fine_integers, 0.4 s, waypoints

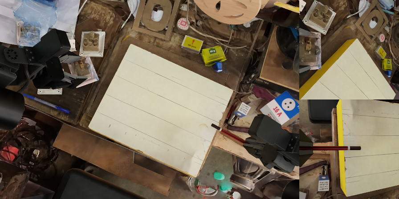R 395 -267 93, 3 43 -90, 100 -8 -1, 7. L 403 200 99, 42 -44 -79, -72 -69 1, 50. Camera 237 -66 930, 19 8 -98, 39 -92 0
39511,-26673,9340,-20629,-18912,-4585,695,40293,20009,9870,25341,-10734,8614,5014

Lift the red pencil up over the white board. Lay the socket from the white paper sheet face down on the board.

37720,-19833,11340,-19692,-18739,-5476,0,44023,8559,10870,22051,-15019,7596,3716
